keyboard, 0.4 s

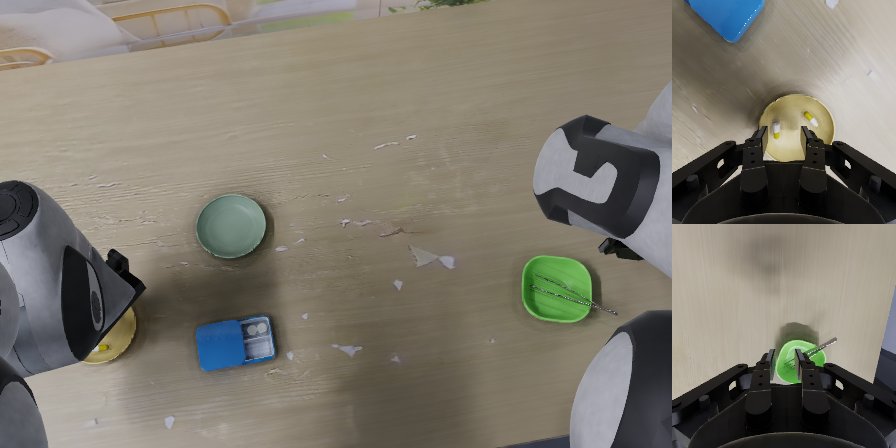R 339 850 368, 0 100 0, 21 0 -98, 24. L -309 942 290, 0 100 0, -58 0 -82, 39. Camera 983, 0 91 41, 100 0 0

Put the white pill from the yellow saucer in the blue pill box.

R> x1 L> f2
